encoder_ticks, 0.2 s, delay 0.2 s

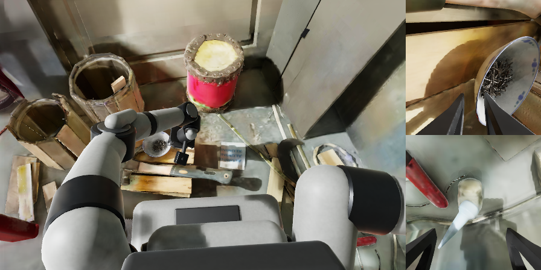R joints -29 91 -82 -93 -5 23 -22, 116 -563 118, -12 -35 -93, 96 -29 -2, 72. L joints -55 6 -88 -55 -53 -36 -79, 421 118 127, 6 59 -80, 9 80 59, 21. Camera 14 21 990, 45 -3 -89, -7 -100 0
1722,3078,1119,991,1992,2308,1794,72,1421,2120,1047,1421,1447,1635,1149,21

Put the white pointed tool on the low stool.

1732,3067,1126,1004,1996,2308,1804,73,1409,2125,1046,1406,1469,1639,1138,23
